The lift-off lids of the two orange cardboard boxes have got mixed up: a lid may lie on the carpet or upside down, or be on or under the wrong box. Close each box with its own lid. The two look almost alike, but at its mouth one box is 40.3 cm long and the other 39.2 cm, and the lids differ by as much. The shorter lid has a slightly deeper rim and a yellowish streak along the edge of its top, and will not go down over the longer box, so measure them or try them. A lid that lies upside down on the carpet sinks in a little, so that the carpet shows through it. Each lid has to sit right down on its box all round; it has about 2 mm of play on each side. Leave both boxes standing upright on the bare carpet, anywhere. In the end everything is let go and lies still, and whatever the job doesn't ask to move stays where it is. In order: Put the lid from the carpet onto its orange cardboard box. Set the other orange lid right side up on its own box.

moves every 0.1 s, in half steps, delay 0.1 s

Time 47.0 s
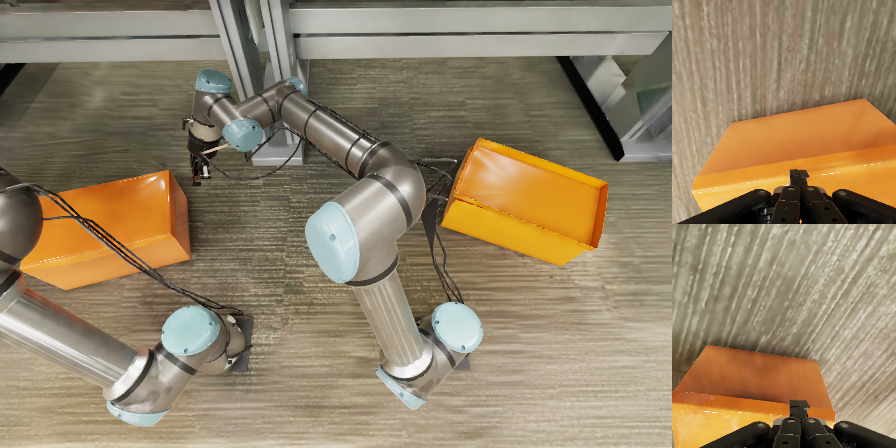C559 R396688397458588478544499410000 L267702369541591501494501600000

R510492499 L504492500
R510494499 L504492500
R508494499 L504492500
R508494499 L504494502
R508494499 L504494502
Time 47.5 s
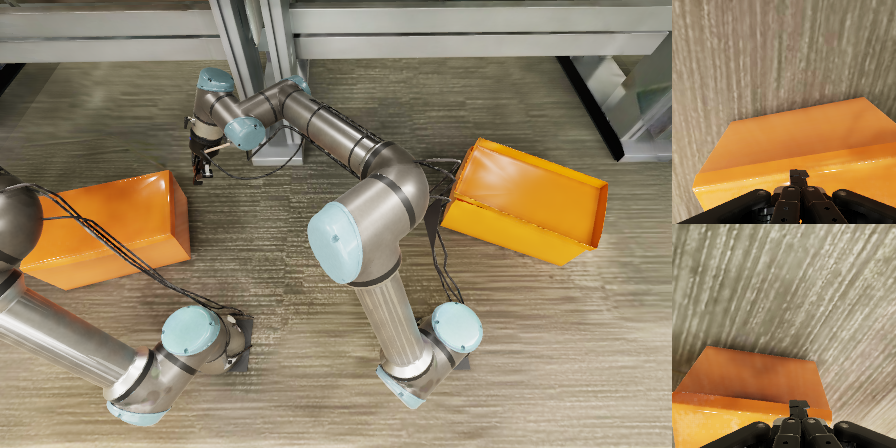C559 R397687397458588478544499410000 L267701369541591501494501600000

R508496499 L502496502
R508496499
R508496499 L500498500
R508496499 L500498500
R508494501 L500498500
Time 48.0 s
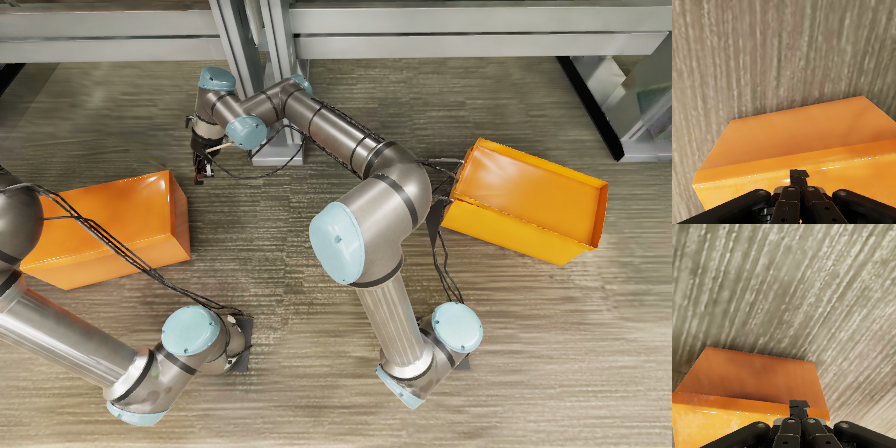C559 R398686397458588478544499410000 L268701369541591501494501600000

R508494501 L502498500
R508494501 L502498500
R506496498 L500498502
R504498498
hold
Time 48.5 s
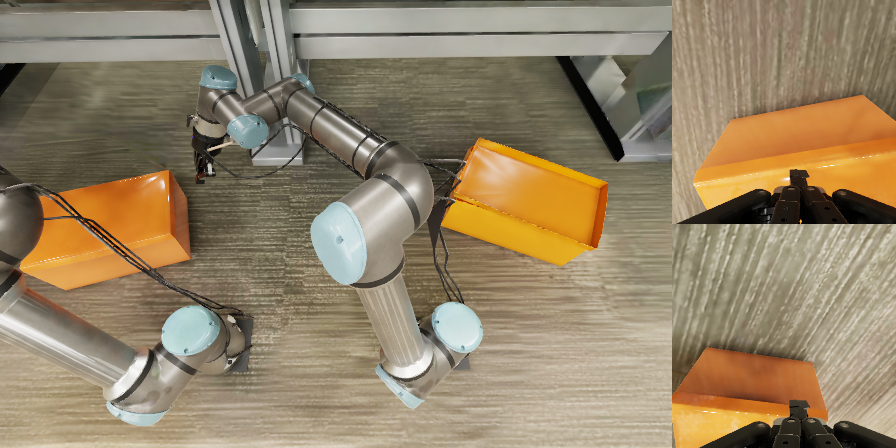C559 R399686397458588478544499410000 L268700369541591501494501600000

hold
hold
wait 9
R504500506
R516500523502502502500
R538500551
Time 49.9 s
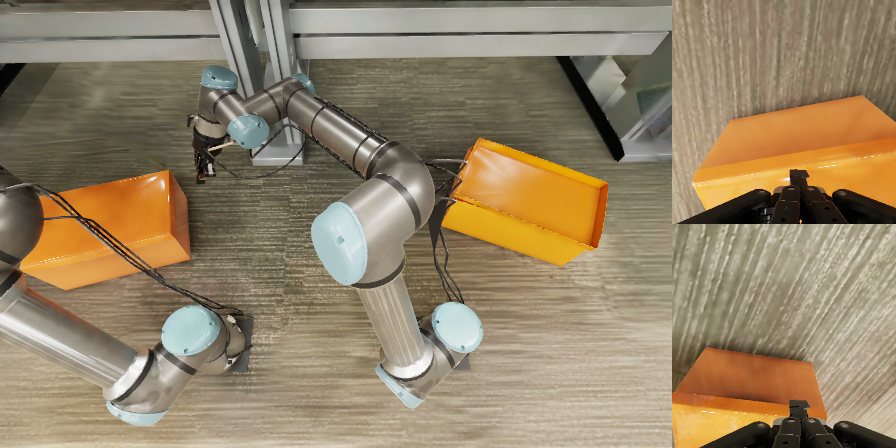C559 R400686397458588478544499410000 L268700370541591501494501600000

R568502583502506504500
R602502618502510506500
R635504648502514506500
R674506675501518508500
R644504641502514506500
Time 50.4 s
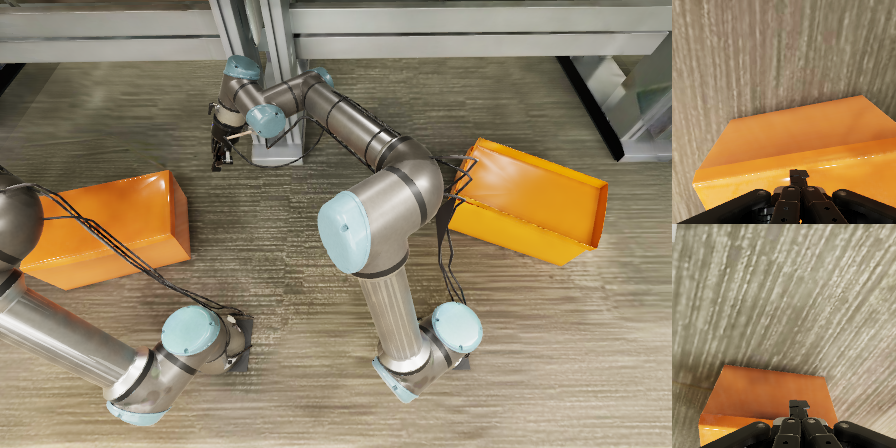C559 R411686411455587481541501409000 L268700370541591501494501600000

R673504655503516508500
R706504666505520508500
R671504633503516508500
R714506648505520508500
R755506657507522511500
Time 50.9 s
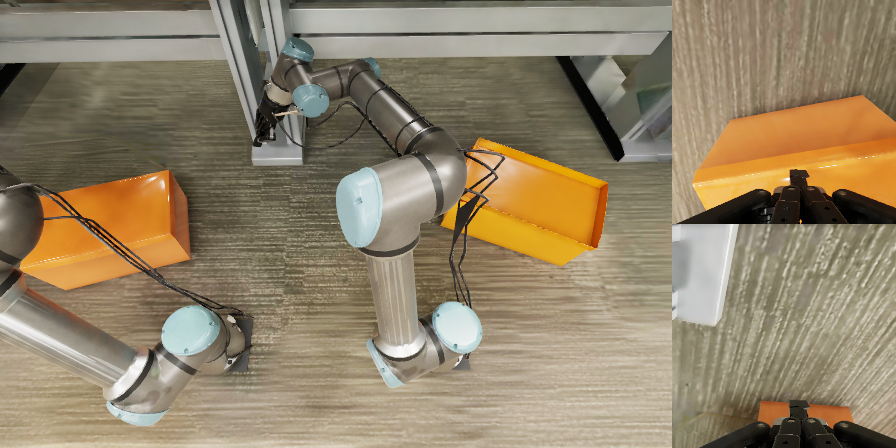C559 R440686437449585487531504405000 L268700369541591501494501600000

R711504626505518508500
R759504633507522511500
R696504593505518508500
R749504601509522511500
R693504572508518507500
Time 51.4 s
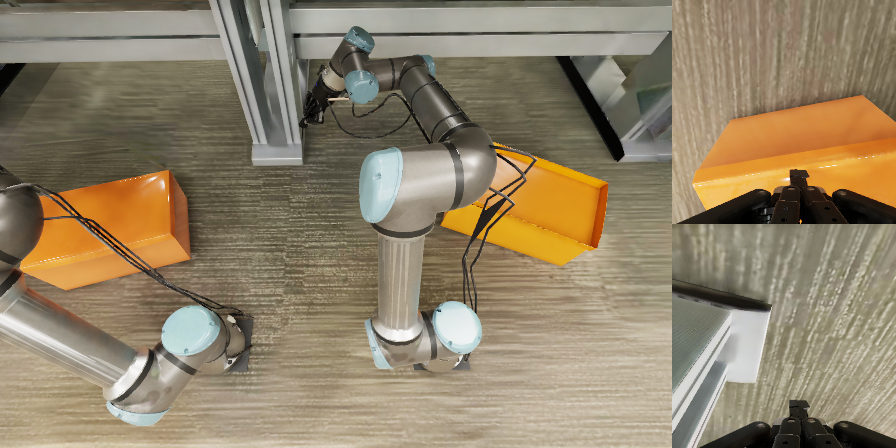C559 R472687455445583495522509403000 L268700369541591501494501600000

R757504581511522509500
R698504559510518507500
R764504562511524509500
R705502543510518507500
R772504540514524507500
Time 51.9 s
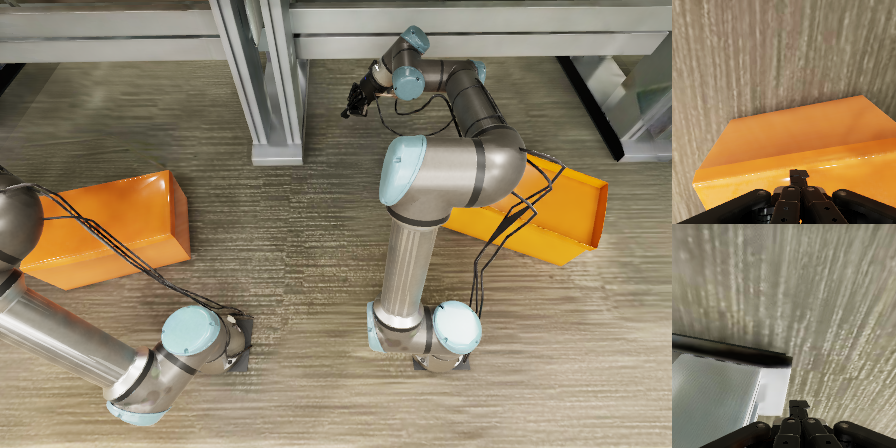C559 R506688466441581505511514402000 L268700369541591501494501600000

R711502526510518505500
R776504516516524507500
R712502506512520505500
R775504492516526505500
R711502488512520505500
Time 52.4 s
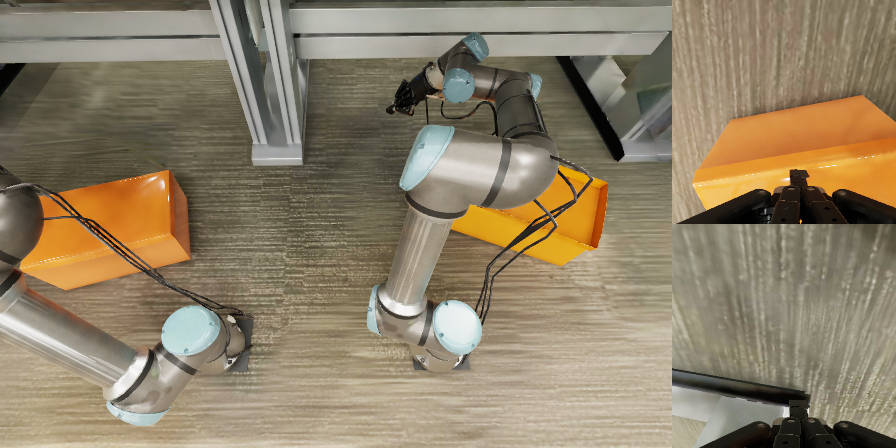C559 R546688471440578519498522402000 L268700369541591501494501600000

R773504468518526505500
R709502471514520503500
R765504447518528503500
R702502455514522501500
R754504427518528501500
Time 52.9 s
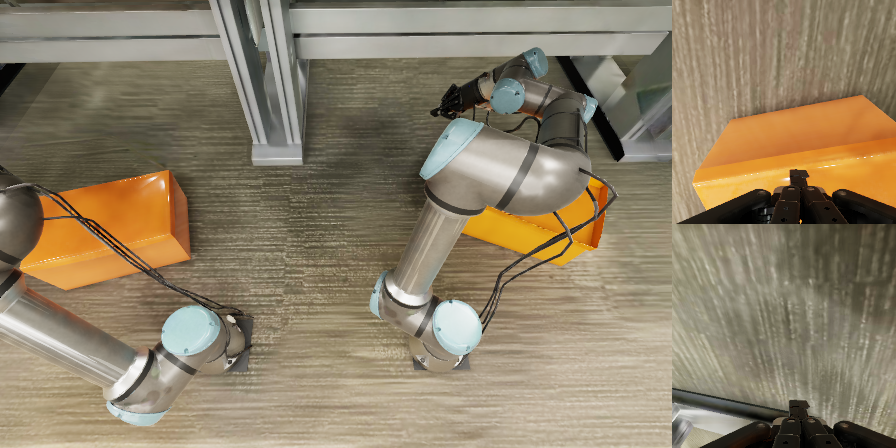C559 R583688466442575532485530406000 L268700369541591501494501600000

R693502438514522501500
R739502407520528499500
R774502374522534498500
R725502392520528497500
R747504362523532494500
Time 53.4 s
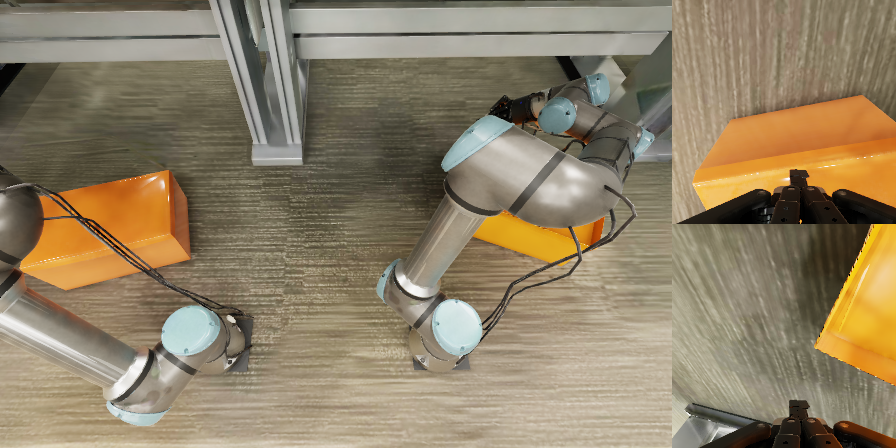C559 R615688455447571546474537411000 L268700369541591501494501600000

R676502395516524495500
R699502364519528493500
R713502337521532492500
R671502362517528493500
R680502339519530489500
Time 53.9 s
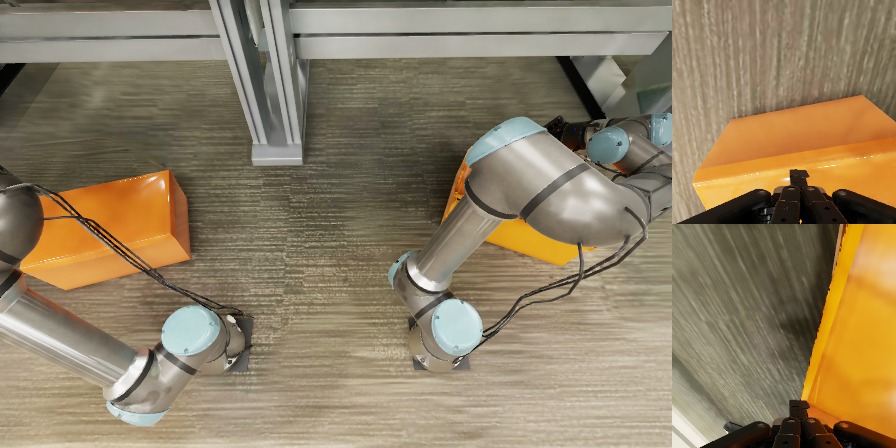C559 R647689436457567560462547420000 L268700369541591501494501600000

R676502322519532487500
R679502303519536485500
R638502340515528489500
R626502337515528487500
R614502338513528487500
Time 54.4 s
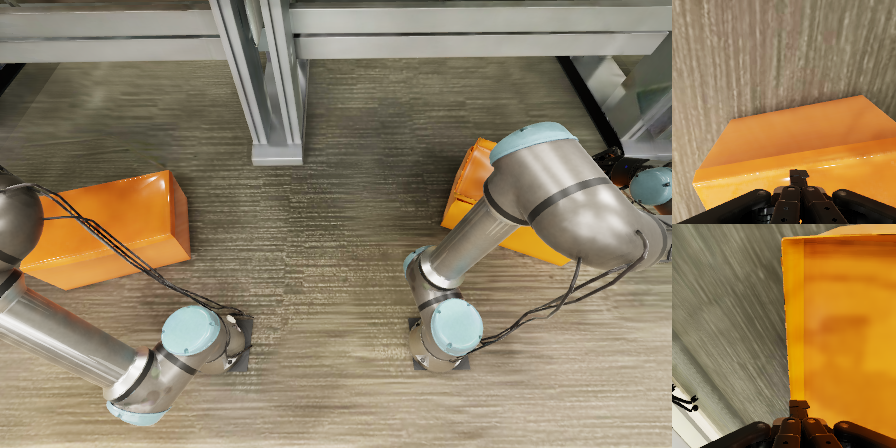C559 R673689410472563572453557432000 L268700369541591501494501600000

R606502335513528487500
R596502341511526487500
R581502358511524487500
R561502384509518491500
R542502415507514492500
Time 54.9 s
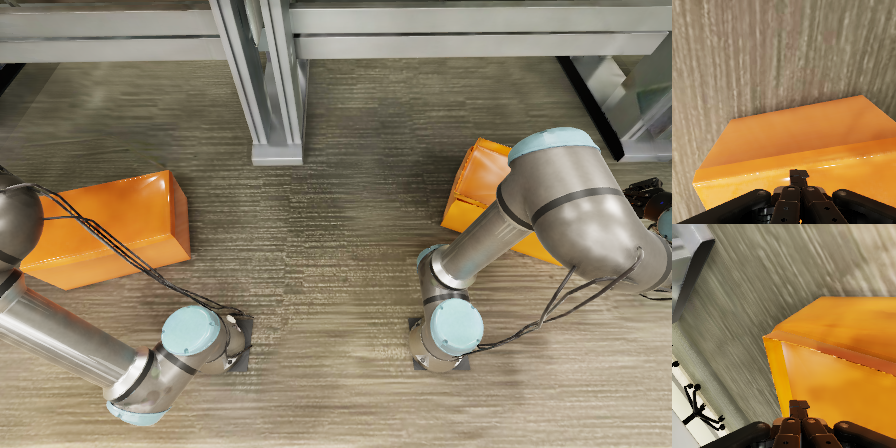C559 R689689387487560579449564443000 L268700369541591501494501600000

R526500446504508496500
R514500469
R507500484
R503500492
hold
